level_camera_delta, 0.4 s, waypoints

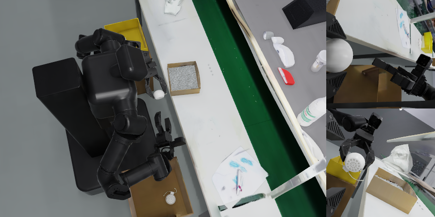R -3 1621 635, -6 11 99, 50 87 -6, 89. L -23 1637 763, 38 52 -77, -90 3 -43, 65. Camera 1721, 0 92 38, 100 0 0

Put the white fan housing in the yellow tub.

R492522401473529534501 L458557616522515504474
